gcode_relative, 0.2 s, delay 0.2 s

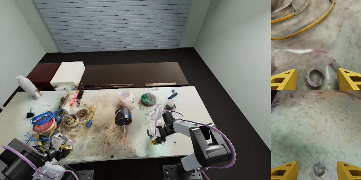R 199 -156 35, -3 71 -70, 99 13 8, 44. L 182 403 16, 59 -40 -70, -55 -84 2, 47. Camera -88 -46 847, 67 -2 -75, -5 -100 -1

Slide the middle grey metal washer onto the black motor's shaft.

T1 G91 G1 X0.0 Y0.0 Z0.0 A0.0 B0.0 C0.0 S44.3
T2 G91 G1 X-0.1 Y0.2 Z-0.3 A0.1 B-0.1 C0.0 S46.2
